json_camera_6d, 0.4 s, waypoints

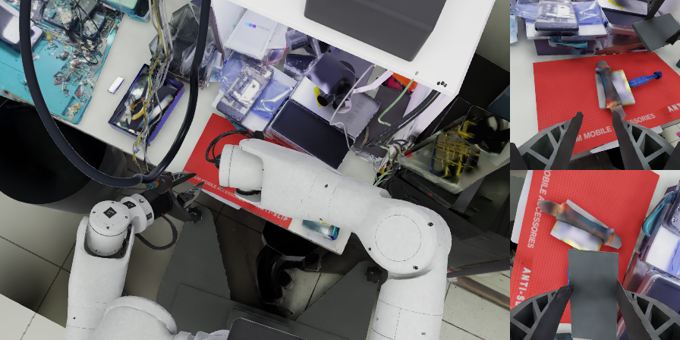R 3 -12 1183, 6 -3 100, 14 -99 -4, 44. L -140 22 1217, 63 -38 67, 70 65 -29, 34. Camera 1261, 0 -24 -97
{"right": {"position": [0.003, -0.012, 1.183], "rotation": [-0.988, -0.141, 0.059, 0.139, -0.990, -0.037], "gripper": 0.044}, "left": {"position": [-0.140, 0.022, 1.217], "rotation": [0.323, -0.661, -0.677, 0.705, 0.646, -0.294], "gripper": 0.034}}

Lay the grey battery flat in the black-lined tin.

{"right": {"position": [0.070, -0.091, 1.202], "rotation": [-0.875, -0.466, 0.128, 0.453, -0.884, -0.119], "gripper": 0.000}, "left": {"position": [-0.082, -0.001, 1.217], "rotation": [0.179, -0.752, -0.635, 0.746, 0.524, -0.410], "gripper": 0.039}}
